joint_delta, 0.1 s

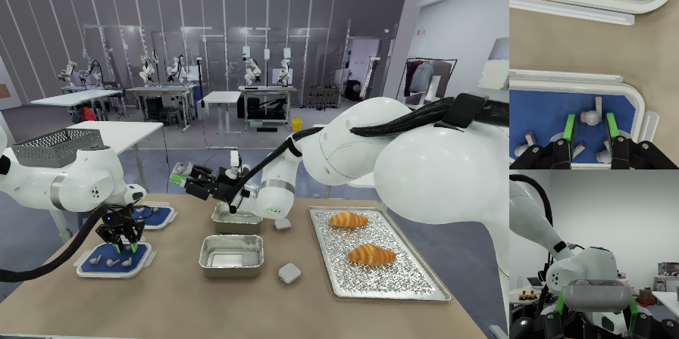R joints 35 26 -1 -110 127 88 -140, 461 172 297, -12 89 43, 99 14 0, 60. L joints -6 -5 1 -145 0 140 -9, 448 365 31, 0 0 -100, 9 -100 0, 33. Camera -83 -43 575, 90 0 -44, 1 -100 1

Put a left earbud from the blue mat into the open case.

R500500500500500500500460 L500499499501501498494467
